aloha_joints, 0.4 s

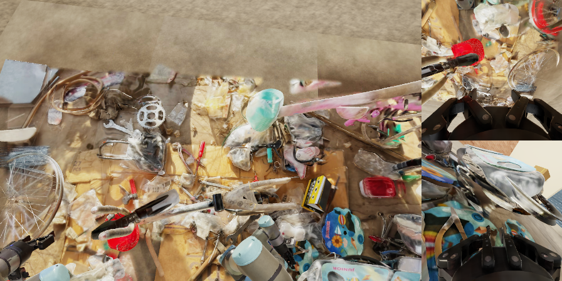R joints 32 -83 158 -156 -152 -117, 35 -547 78, -79 -39 -47, -61 56 56, 26. L joints 108 -107 80 -88 -101 18, 381 513 568, 45 -3 -89, 3 100 -2, 87. Camera 235 -127 1615, 37 -7 -93, -19 -98 0
[1.891, -1.868, 1.392, -1.542, -1.757, 0.319, 1.00, 0.558, -1.444, 2.757, -2.725, -2.647, -2.050, 0.30]

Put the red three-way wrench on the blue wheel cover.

[1.891, -1.868, 1.392, -1.542, -1.757, 0.319, 1.00, 0.422, -1.760, 2.621, -2.402, -2.336, -2.094, 0.30]
